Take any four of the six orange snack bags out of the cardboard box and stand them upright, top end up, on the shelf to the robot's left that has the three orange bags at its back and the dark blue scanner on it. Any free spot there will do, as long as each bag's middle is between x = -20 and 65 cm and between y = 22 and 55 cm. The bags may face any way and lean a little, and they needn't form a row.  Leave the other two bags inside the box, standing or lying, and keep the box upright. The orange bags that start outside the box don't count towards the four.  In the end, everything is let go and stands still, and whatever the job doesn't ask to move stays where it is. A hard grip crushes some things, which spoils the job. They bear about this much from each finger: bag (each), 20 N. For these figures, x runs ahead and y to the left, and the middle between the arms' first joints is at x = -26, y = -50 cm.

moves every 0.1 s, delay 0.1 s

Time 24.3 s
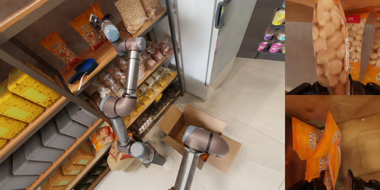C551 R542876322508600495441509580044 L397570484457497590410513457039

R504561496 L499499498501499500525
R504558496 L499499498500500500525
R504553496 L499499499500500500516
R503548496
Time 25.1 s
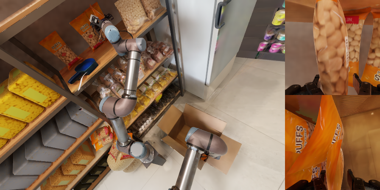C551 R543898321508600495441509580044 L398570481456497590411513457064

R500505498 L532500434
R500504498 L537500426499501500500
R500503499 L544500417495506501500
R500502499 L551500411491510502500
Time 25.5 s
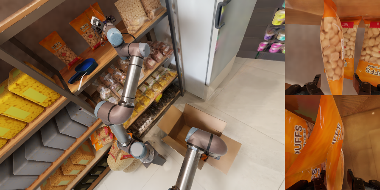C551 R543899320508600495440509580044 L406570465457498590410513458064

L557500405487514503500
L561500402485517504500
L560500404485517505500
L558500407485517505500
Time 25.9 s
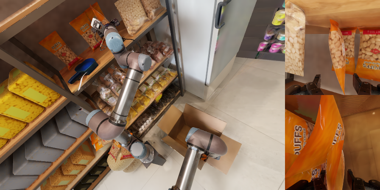C551 R543899320508600495440509580044 L420569442468507595406507468064

L548500423487515504500
L539501437489512503500
L526501458493508502500
L516501475496505501500
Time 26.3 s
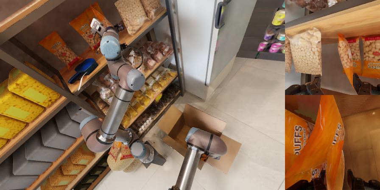C551 R543899320508600495440509580044 L431569424479516597402501479064

L508501487498503501500
L504501494
L502500498
hold
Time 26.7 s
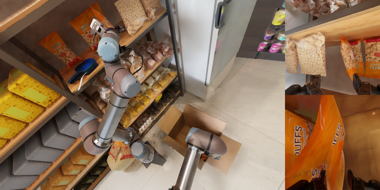C551 R543899320508600495440509580044 L433569420481517597402500481064

hold
hold
hold
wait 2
R500500500500500500476
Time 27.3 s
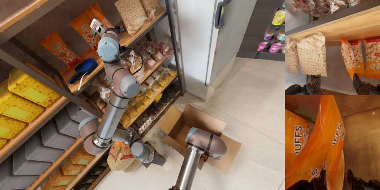C551 R543899320508600495440509580044 L433569420482517597402500481064

R500500500500500500476
R500500500500500500476
hold
R500500500500500500484
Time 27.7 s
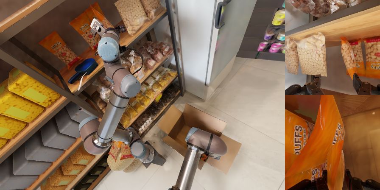C551 R543899320508600495440509580029 L433569420482517597402500481064

hold
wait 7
R499492501
R497484502
R496468503
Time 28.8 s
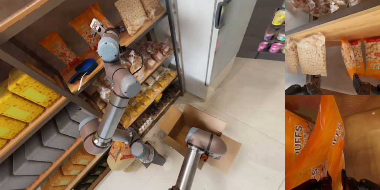C551 R543899320508600495440509580020 L433569420481517597402500481064

R496454503
R496433503 L507507497500502500500
R496416503 L513513494500504500500
R497402502 L528527486500509500500
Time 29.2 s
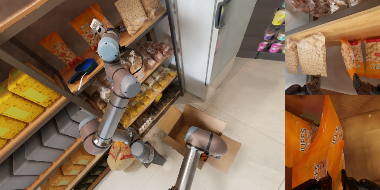C551 R543888321508600495440509580020 L434569420482517597402500482064

R497393501 L541539480500514500500
R498389500 L555553473500519500500
R498387499 L565563468500522500500
R499386499 L571570464500524500500
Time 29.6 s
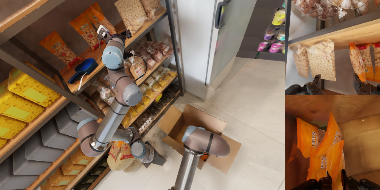C551 R542860322508600495440509580020 L444579415494517598400500494064

R499386499 L575574462500526500500
R499385499 L576577461500527500500
R499385499 L577578460500527500500
R500385500 L576579458500527500500
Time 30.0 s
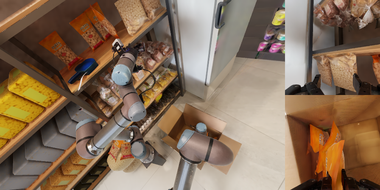C551 R542836322508600495440509580020 L460595407512517598401500513064

R501385502 L574579456500527500500
R503386505 L572580455500527500500
R505386509500501501500 L570581453500528500500
R509387514501505501500 L568582452500528500500
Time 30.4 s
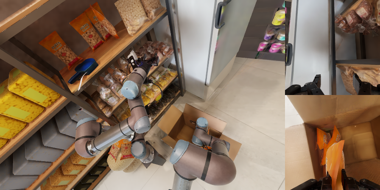C551 R543805323508600495440509580020 L480617396537518591407500537064

R511387518501509501500 L566583450500528500500
R515388523502513501500 L563584448500527500500
R517389527502515501500 L561584447500526500500
R519390531502516501500 L558585445500525500500
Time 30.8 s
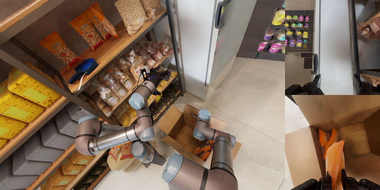C551 R546778328507600495447508584020 L496637384557518580418500558064

R521391533502517501500 L556585444500525500500
R522391535502517501500 L554586443500525500500
R523391536502517501500 L552587442500525500500
R522391535502517501500 L549588440500525500500
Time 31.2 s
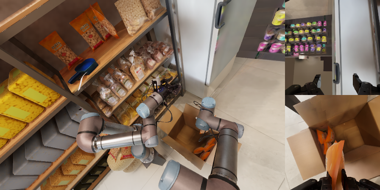C551 R551752336505600496459506591020 L510657370572518567432500573064

R521390533502517501500 L546588439500525500500
R519389529502515501500 L544589438500525500500
R516389525502513501500 L542589437500524500500
R513395519501509501500 L539584440500523500500
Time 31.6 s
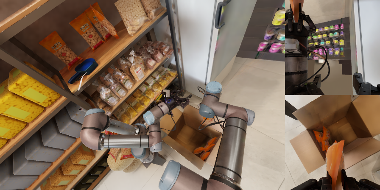C551 R556725344504600497472504596020 L521679356584518551449500586064

R509400514501506500500 L536580443500522500500
R506417509500503500500 L529566452500518500500
R504433505 L523553461500515500500
R502456503 L515536474500510500500
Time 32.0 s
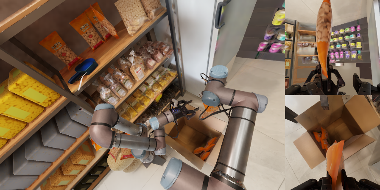C551 R558704347504600498476503597020 L529695344591518537462500593064

R501474502 L509522484500506500500
R501487501 L505512491500503500500
R501495501 L503506496
L502503498
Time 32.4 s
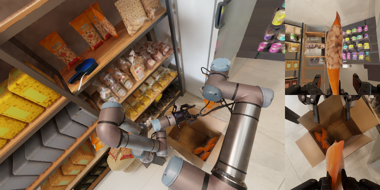C551 R558695347504600497476504597020 L532702339593518531468500595064

hold
R500503500
R500503500
R500502500
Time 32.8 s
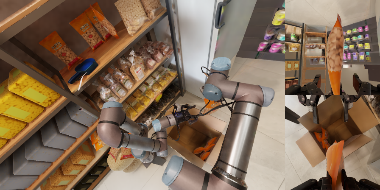C551 R558695348504600497476504597020 L532703339594518531469500595064

R500502500
hold
hold
hold
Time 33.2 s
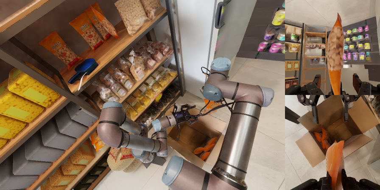C551 R558696348504600497476504597020 L532703339594518531469500595064

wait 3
L508501503
L516503507
L532507514500498500500
L546510520
L556512523
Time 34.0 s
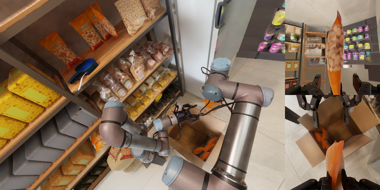C551 R558696348504600497476504597020 L537703341593518531468500595064

L563513525
L557513522
L550511519
L535509514
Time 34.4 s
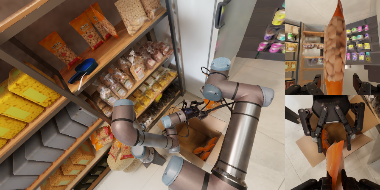C551 R558695348504600497476504597020 L551706346593518532467500594064

L522506509
L512504505
L506502503
L503502501
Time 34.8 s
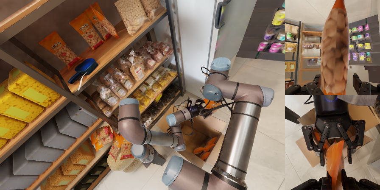C551 R558695348504600497476504597020 L557707348593518532467500594064

hold
hold
hold
hold
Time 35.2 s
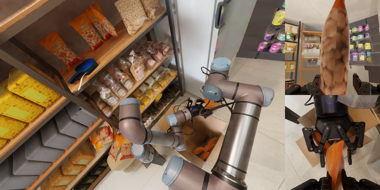C551 R558695348504600497476504597020 L557708348593518532467500594064

hold
hold
L499499500500499500473
L499499500500499500473
L499500500500499500473
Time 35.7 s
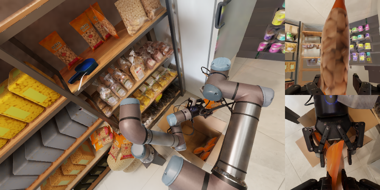C551 R558695348504600497476504597020 L557708348593518532467500594064

hold
L500500500500500500483
hold
hold
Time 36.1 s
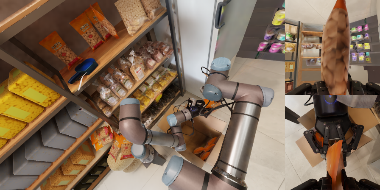C551 R558695348504600497476504597020 L557708348593518533466500594038

hold
hold
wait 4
R500500500500500500530
R500500500500500500530
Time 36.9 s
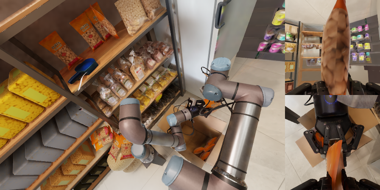C551 R558695348504600497476504597020 L557707348593518533467500594038

R500489500500500500530
R500479500500500500530
R500458500500500500522
R500442501500500500507
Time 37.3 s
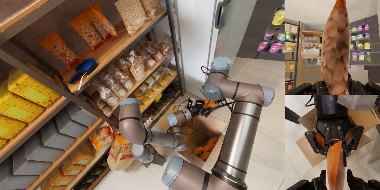C551 R558692347504600497476504597050 L557707348593517533467500594038

R500440501
R500443500
R500459500
R500474500
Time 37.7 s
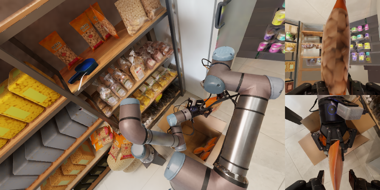C551 R558678348504600497476504597050 L557707348593517533466500594038

R500486500
R500494501
R500497501
hold
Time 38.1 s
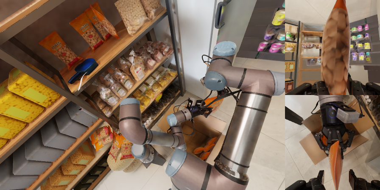C551 R558674347504600497476504597050 L557707348593518533467500594038

hold
hold
hold
hold
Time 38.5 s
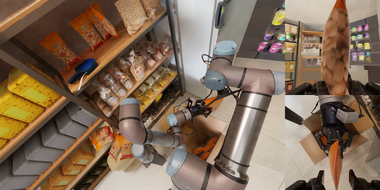C551 R558674348504600497476504597050 L557707348593518533467500594038

L497500509
L493500518
L486500539
L480500557
L471493575
L464487587
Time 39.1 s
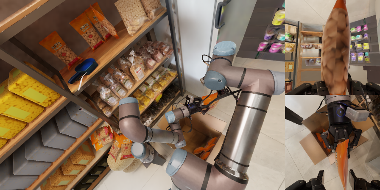C551 R558675348504600497476504597050 L554708356593518533467500594038

R499508496 L457468587500495500500
R497517493500500501500 L453452583500490500500
R494539485500500502500 L451431569500485500500
R491558478500500504500 L450415556500481500500
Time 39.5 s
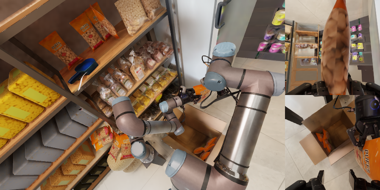C551 R558677347503600497476504597050 L544700379591518537462501592038

R488578470501500505500 L450405544500479500500
R485593465501500506500 L450399537500478499500
R483602461501500506500 L450396532501478499500
R482607459501500506500 L450395530501478499500
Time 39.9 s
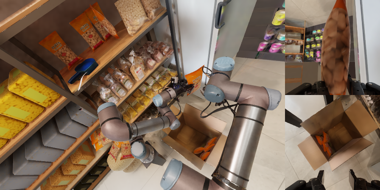C551 R555696340499600497476502597050 L532678390583518553446501584038

R482610458500500506500 L450394528501478500500
R482611457500500506500 L448394527500478500500
R482611457500500506500 L445395525500477500500
R481611457500500506500 L442396523500477500500
